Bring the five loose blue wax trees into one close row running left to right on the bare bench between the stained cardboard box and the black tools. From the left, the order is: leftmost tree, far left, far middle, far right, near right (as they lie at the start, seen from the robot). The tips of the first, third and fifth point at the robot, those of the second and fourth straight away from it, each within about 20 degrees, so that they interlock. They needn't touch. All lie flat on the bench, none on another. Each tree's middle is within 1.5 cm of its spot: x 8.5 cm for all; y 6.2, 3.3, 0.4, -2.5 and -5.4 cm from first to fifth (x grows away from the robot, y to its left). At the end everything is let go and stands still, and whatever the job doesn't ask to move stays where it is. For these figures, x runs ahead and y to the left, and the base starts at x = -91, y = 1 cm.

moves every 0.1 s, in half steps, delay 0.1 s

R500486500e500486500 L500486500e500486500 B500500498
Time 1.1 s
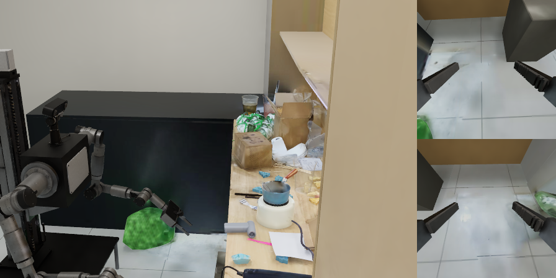C520 R466821613573568492491498400093e340778623 L475834810572569494491500400092e349780827 E500517

R500476498e500472500 L502468502e500472500
R500468498e500464500 L502460502e500464500
R500466500e500464500 L502460500e500464500
R500466500e500464500 L502460500e502464500
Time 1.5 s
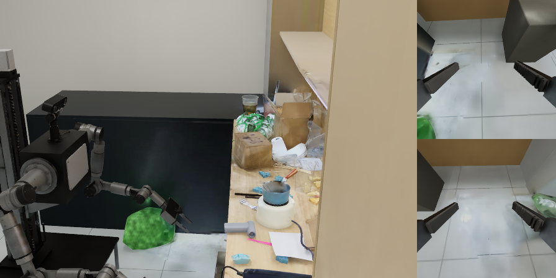C520 R466816613573568492491498400093e340773623 L475830810572569494491500400092e349775827 E500517

R500466500e500464500 L502460500e500464500
R500464500e500464500 L502462500e500464500
R498464500e500464500 L502462500e500464500
R498466500e500464500 L502462502e500464502
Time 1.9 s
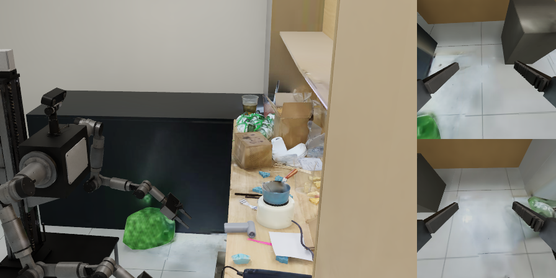C520 R466809613573568492491498400093e340766623 L475822810572569494491500400092e349768827 E500517

R500466498e500464500 L502460502e500464502
R500464500e500464500 L502460500e500464500
R500464500e500464500 L502460500e500464500
R500464500e500464500 L500462500e500464500
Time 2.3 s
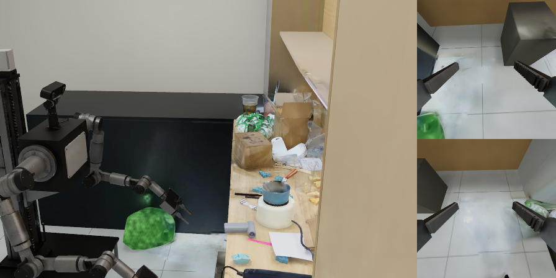C520 R466802613573568492491499400093e340759623 L475815809572569494491500400092e349761827 E500517

R500464500e500464500 L500462502e500464500
R500466500e500464500 L502462502e500464500
R500466500e500464500 L502460500e502464500
R500464498e500464500 L502460500e500464500
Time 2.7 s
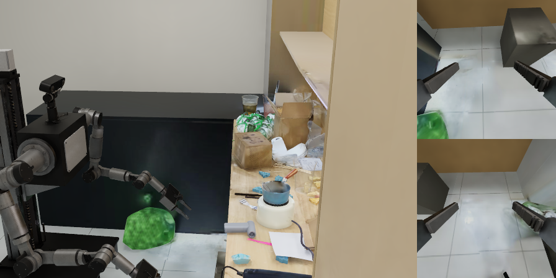C520 R466796613573568492491499400093e340753623 L475809810572569494491500400092e349755827 E500517

R500464498e500464500 L502462502e500464500
R500466500e500464500 L502462502e500464502
R500466500e500464500 L502460500e500464502
R500464500e500464500 L500460500e500464500
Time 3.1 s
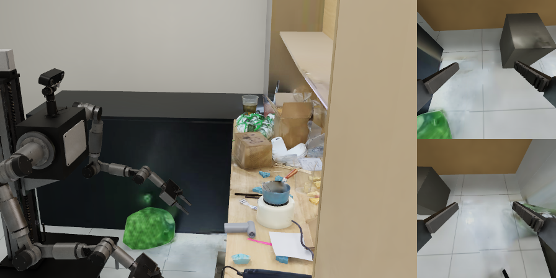C520 R466788613573568492491498400093e340745623 L475801810572569494491500400092e349747827 E500517

R500464500e500464500 L502462502e500464500
R500464500e500464500 L502462502e500462500
R500464500e500464500 L502460500e500464500
R500466500e500464500 L502460500e500464500
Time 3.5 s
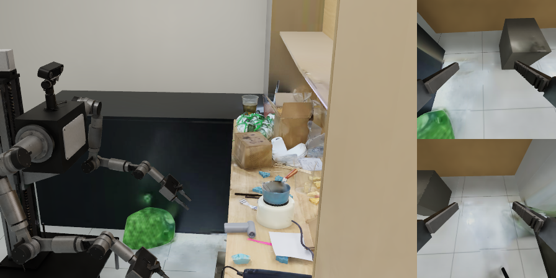C520 R466781613573568492491498400093e340738623 L475794809572569494491500400092e349740827 E500517

R500466500e500464500 L502462500e500464500
R500464498e500464500 L502462502e500464500
R500464498e500464500 L502460502e500464500
R500464500e500464500 L500460500e500464502
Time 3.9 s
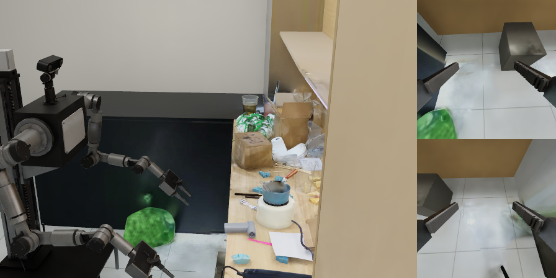C520 R466774613573568492491498400093e340731623 L475787810572569494491500400092e349733827 E500517

R498464500e500464500 L500460500e500464502
R500466500e500464500 L502462500e500464500
R500466500e500464500 L502462500e502464500
R500464500e500464500 L502462502e500464500
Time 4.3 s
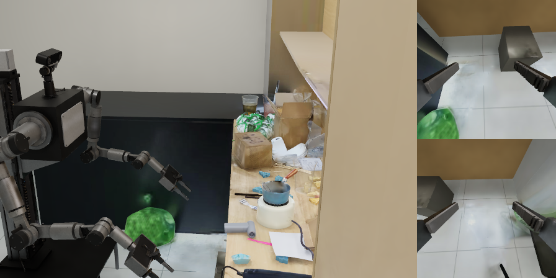C520 R466767613573568492491498400093e340724623 L475780810572569494491500400092e349726827 E500517

R500464500e500464500 L502462502e500464500
R500466498e500464500 L502460500e500464500
R500466500e500464500 L502460500e500462500
R500464500e500464500 L502460502e500462500
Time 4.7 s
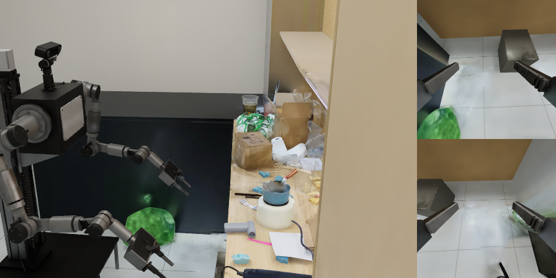C520 R466760613573568492491498400093e340717623 L475773809572569494491500400092e349719827 E500517

R500464500e500464500 L502462502e500464502
R500466500e500464500 L502462500e500464502
R500466498e500464500 L502460500e500464500
R498464498e500464500 L500460502e500464500
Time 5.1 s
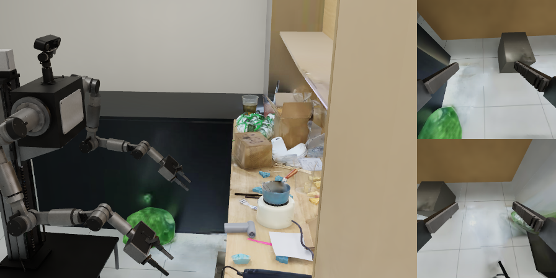C520 R466754613573568492491498400093e340711623 L475767809572569494491500400092e349713827 E500517

R498464500e500464500 L500462502e500464500
R500466500e500464500 L502462500e500464500
R500464500e500464500 L502460500e502464500
R500464500e500464500 L502460500e500464500
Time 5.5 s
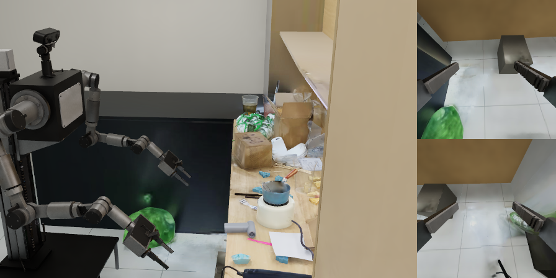C520 R466746613573568492491498400093e340703623 L475759809572569493491500400092e349705827 E500517

R500466500e500464500 L502462502e500464500
R500466498e500464500 L502462502e500464500
R500464500e500464500 L502462500e500464500
R500464500e500464500 L502460500e500464500
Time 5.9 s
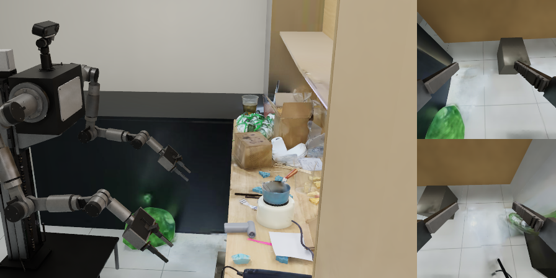C520 R466739613573568492491498400093e340696623 L475752810572569494491500400092e349698827 E500517

R500464500e500464500 L500460500e500464502
R500466500e500464500 L500462500e500464502
R500466498e500464500 L502462502e500464500
R500466500e500464500 L502460502e500464500
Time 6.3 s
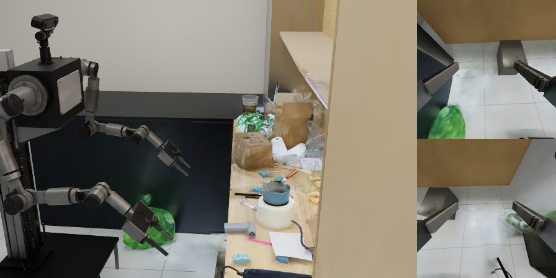C520 R466732613573568492491498400093e340689623 L475745809572569494491500400092e349691827 E500517

R500464500e500464500 L502460500e500464500
R500464500e500464500 L502462500e500462500
R500464500e500464500 L502462500e500462500
R500464498e500464500 L502460502e500464500
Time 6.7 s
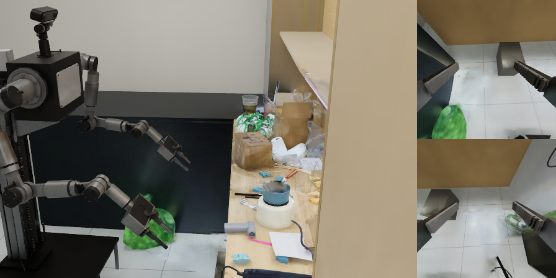C520 R466725613573568492491498400093e340682623 L475738809572569494491500400092e349684827 E500517

R500478498e500476500 L502472502e500476500
R500492500e500490500 L500488500e500490500
Re500496500 Le500496502
Re498496500 L502496502e500496502
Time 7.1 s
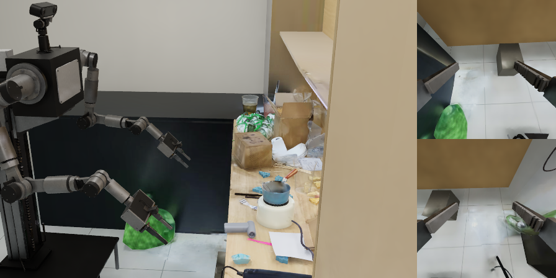C520 R466722613573568492491498400093e340679622 L475735810572569494491500400092e349681827 E500517

Re498496500 L502496502e502496500
Re500496500 L502496500e500496500
L502496500
L502496502
L502496502
L502496500
L502496500
L502496500
L502496502
L500496502
hold
R498498500498498500500e500498498
R498496502496494502500e505498495
R498494502491488507500e513496492
R497488504487482512500e519494488
R493484505484476514500e522492483
R489482505482470514500e524490481
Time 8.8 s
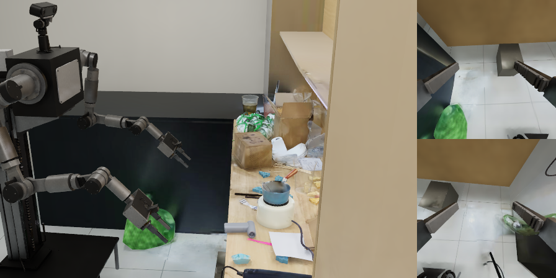C520 R465721614568573494502490401093e342678620 L476734809572569493491500400092e350681827 E500517

R485480508478464517500e527488476
R481476506476460519500e533484474
R474470505476454521500e535482474
R468468506474450521500e537480471
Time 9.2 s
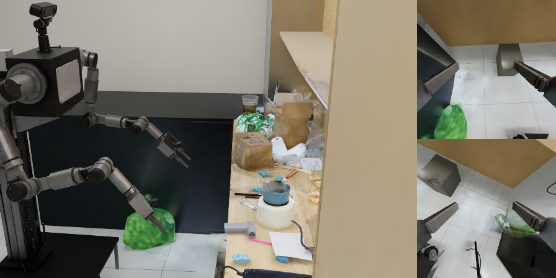C520 R461717615559581500533476408093e348675616 L476734809572569493491500400092e350681827 E500517

R460466503474448521500e537478469
R454462500475446523500e537476469
R447458498477444523500e537472469
R443456497479442523500e535472470
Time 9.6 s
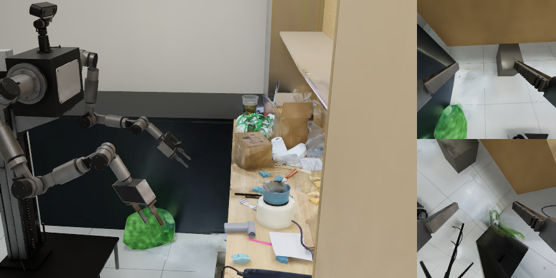C520 R452710616543590504570470435093e356671609 L476734809572569493491500400092e350681827 E500517

R438456491479442523500e533470470
R434454490481444523500e531470470
R432454486483444522500e527470473
R434454484485446522500e525472473
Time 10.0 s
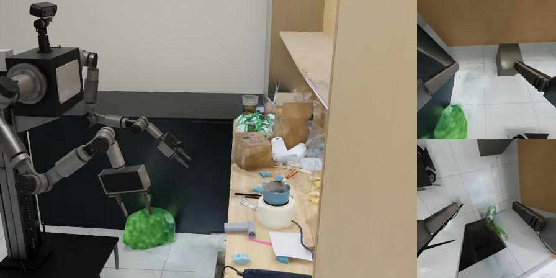C520 R438701615525597505594477476093e362665603 L476734809572569493491500400092e350681827 E500517

R436456484488452520500e521472475
R438458484490456517500e517476478
R443462483492460517500e516476482
R452466486494466515500e514478484
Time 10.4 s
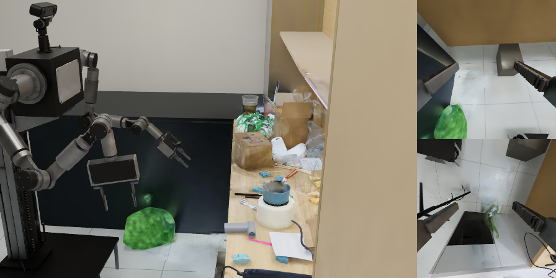C520 R425692612509600503599491513093e367660598 L476734809572569493491500400092e350681827 E500517

R460472487496474513500e510482487
R470480490497482508500e509488491
R483486494497490504500e505492495
R494494499e504496498
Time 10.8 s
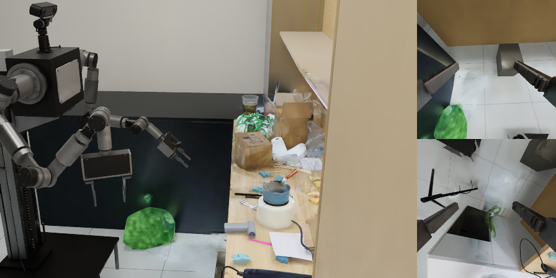C520 R417687610501600501595499530093e369657596 L476734809572569493491500400092e350681827 E500517

hold
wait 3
B505498505
B509497510
B514495515
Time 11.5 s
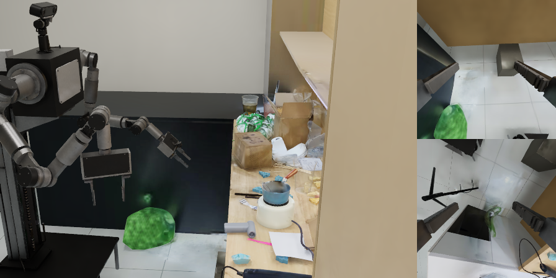C520 R417687609500600500595500531093e370656596 L476734809572569494491500400092e350681827 E500517

B517494516
B518494517
B518494517
B518494517
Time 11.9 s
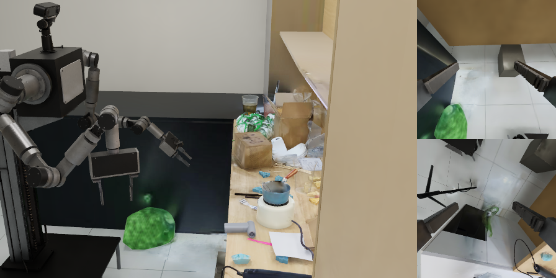C520 R423687610500600500594500534093e376656595 L477734812572569495493500400092e351681826 E500517

B518493517
B518493517
B517493517
B517494517
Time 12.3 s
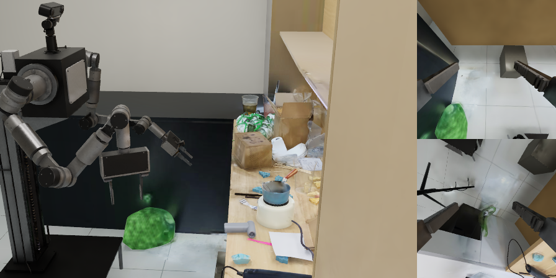C520 R433687612500600500593500537093e386656596 L479734816572569498497500400092e352681825 E500517

B517494517
B518494517
B518494518
B518493518
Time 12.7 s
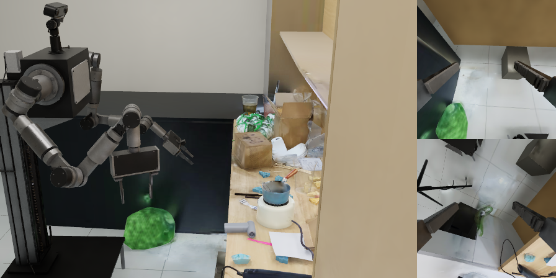C520 R441687614500600500591500540093e395656596 L480734819572569500500500400092e353681825 E500517

B518493517
B517493517
B517494517
B517494517
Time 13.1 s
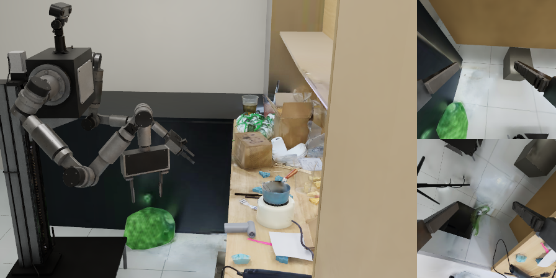C520 R449687617500600500590500544093e404656597 L482734822572569503504500400092e354681824 E500517

B518494517
B518494517
B518493517
B518493517
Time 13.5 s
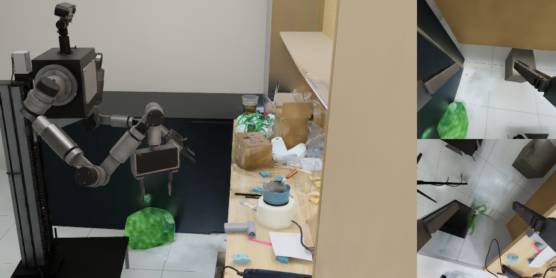C520 R457687619500600500589500547093e413656598 L483734826572569505507500400092e356681823 E500517

B518493517
B518493517
B517494518
B517494517
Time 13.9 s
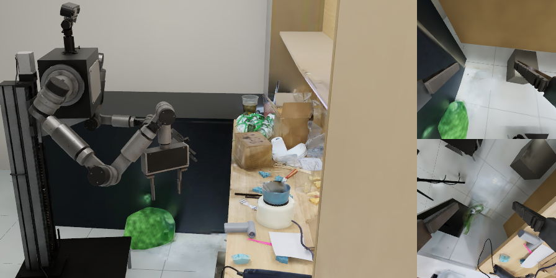C520 R466687622500600500587500549093e422656599 L484734829572569508511500401092e357681822 E500517

B517494517
B517493517
B518493517
B518493518
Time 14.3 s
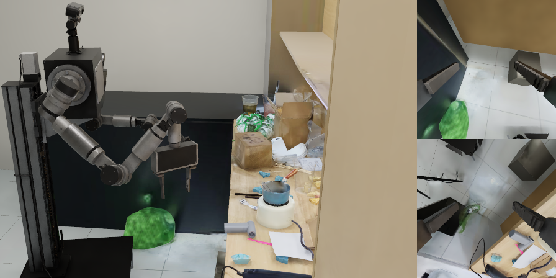C520 R474687625500600500585500552093e430656601 L485734833571569510514500401092e358681821 E500517

B518493517
B518494517
B517494517
B517494517
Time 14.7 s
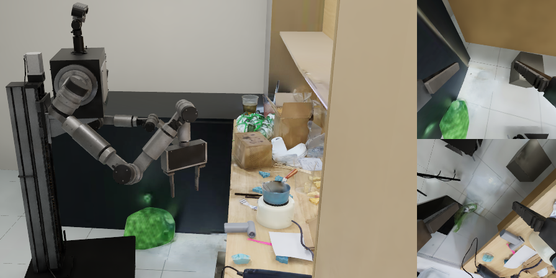C520 R482687628500600500583500555093e439656603 L486734837571569513517500402092e360681821 E500517

B517493518
B517493518
B518493517
B518493517
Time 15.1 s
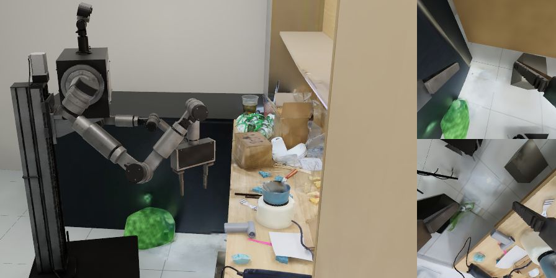C520 R489687632500600500581500558093e448656605 L486734840571569515521500402092e361681820 E500517

B518493517
B517493517
B517494517
B517494517
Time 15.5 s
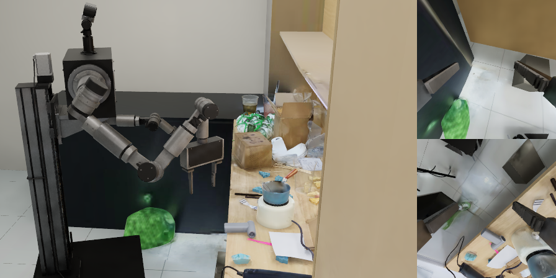C520 R497687636500600500579500561093e457656607 L487734844570569517524500403092e362681819 E500517

B517494517
B518494517
B518494517
B518494517
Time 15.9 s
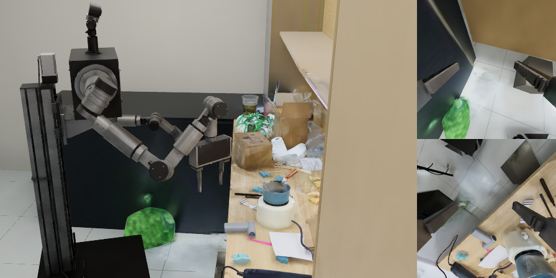C520 R504687640500600500577500563093e465656610 L487734848569569520527500404092e364681819 E500517

B518494517
B518494518
B518495518
B518495517
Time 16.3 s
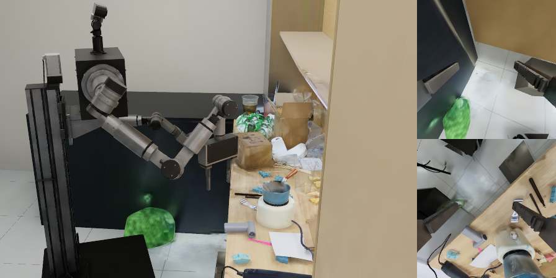C520 R511687643500600500575500566093e472656612 L488734851569569522530500405092e365681818 E500517

B518495517
B518495517
B518494517
B518494517
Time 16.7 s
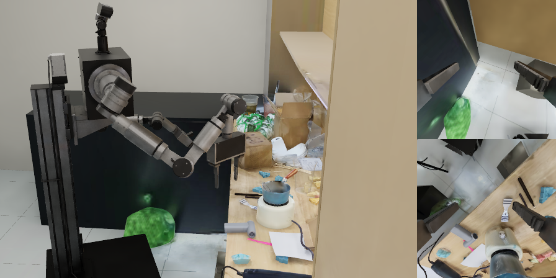C520 R518687648500600500573500568093e481656616 L488734854568569524533500406092e366681818 E500517

B518494517
B518495518
B518495517
B518495517
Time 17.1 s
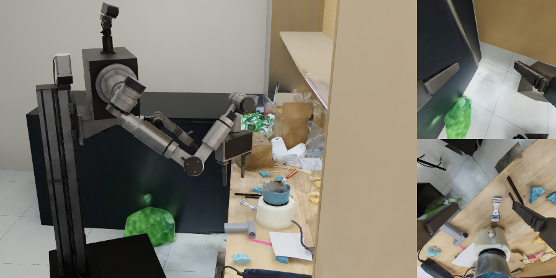C520 R525687653500600500571500571093e489656619 L488734858567569526536500407092e368681817 E500517

B518495517
B518495517
B518495517
B518494518
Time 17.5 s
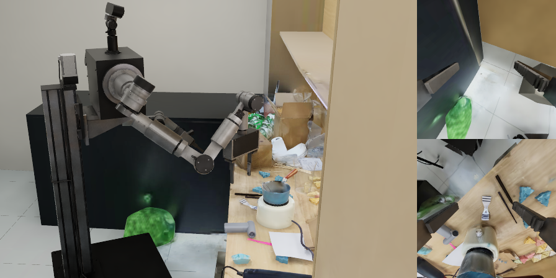C520 R533687659500600500568500573093e498656624 L488734862566569529540500408092e369681817 E500517

B518494518
B518494517
B518495517
B517495517
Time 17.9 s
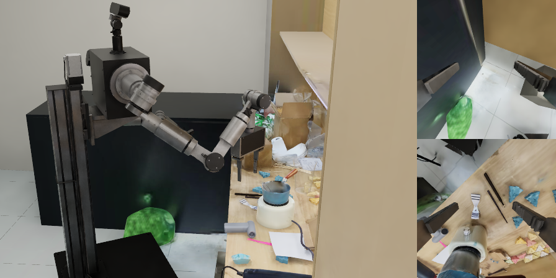C520 R540687664500600500565500576093e506656628 L488734866565569531543500410092e371681817 E500517

B517495517
B517495517
B518494517
B518494517
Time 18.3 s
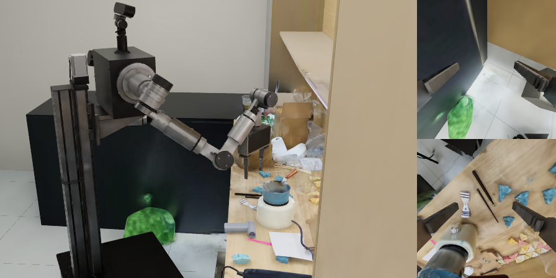C520 R546687669500600500563500578093e514656632 L488734870564569533546500411092e372681816 E500517

B518494517
B518494518
B518495518
B518495518
